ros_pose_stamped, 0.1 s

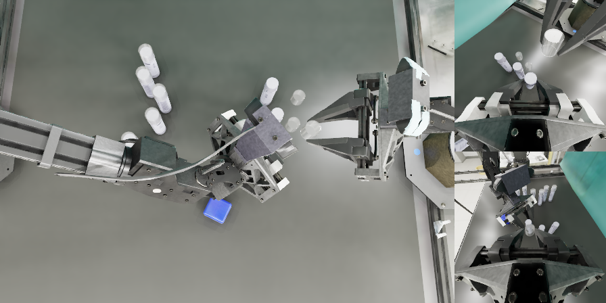R 9 -160 161, 8 86 -51, 100 -9 -1, 24. L 9 -100 78, 46 -60 -65, -79 -61 -1, 22. Camera -137 -3 677, 21 -3 -98, 1 -100 4
right_pose: {position: {x: 0.0093, y: -0.1601, z: 0.1608}, orientation: {x: -0.644, y: -0.583, z: -0.363, w: 0.335}}
right_gripper: {position: 0.0240}
left_pose: {position: {x: 0.0093, y: -0.1004, z: 0.0775}, orientation: {x: 0.814, y: -0.404, z: 0.376, w: 0.182}}
left_gripper: {position: 0.0222}

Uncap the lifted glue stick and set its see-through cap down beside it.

right_pose: {position: {x: 0.0082, y: -0.1714, z: 0.1349}, orientation: {x: -0.643, y: -0.589, z: -0.360, w: 0.332}}
right_gripper: {position: 0.0134}
left_pose: {position: {x: 0.0081, y: -0.0997, z: 0.0708}, orientation: {x: 0.813, y: -0.405, z: 0.375, w: 0.183}}
left_gripper: {position: 0.0115}
